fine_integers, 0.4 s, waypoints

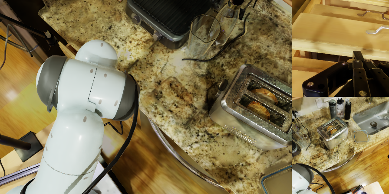R 312 381 -178, 41 6 -91, -26 97 -5, 0. Camera 238 -47 1018, 17 22 -96, 79 -61 0
31169,38071,-17815,-3648,26841,68,50

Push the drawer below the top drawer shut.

29829,38156,-23780,-3892,27238,-52,0
